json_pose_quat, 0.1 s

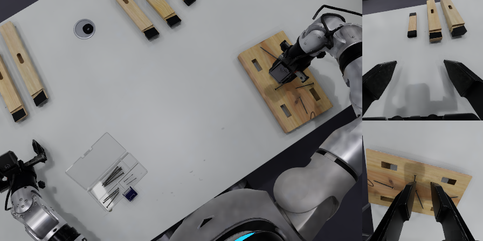R 197 -334 64, -3 27 -96, 99 10 0, 25. L 415 278 32, 84 -1 -53, -8 -99 -10, 85. Camera 142 -9 773, 14 -10 -98, -58 -81 0
{"right": {"position": [0.197, -0.334, 0.064], "rotation": [0.101, -0.664, -0.735, -0.090], "gripper": 0.025}, "left": {"position": [0.415, 0.278, 0.032], "rotation": [0.026, -0.874, 0.060, -0.482], "gripper": 0.085}}

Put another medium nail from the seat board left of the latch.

{"right": {"position": [0.187, -0.347, 0.063], "rotation": [0.100, -0.674, -0.727, -0.085], "gripper": 0.026}, "left": {"position": [0.415, 0.278, 0.033]}}
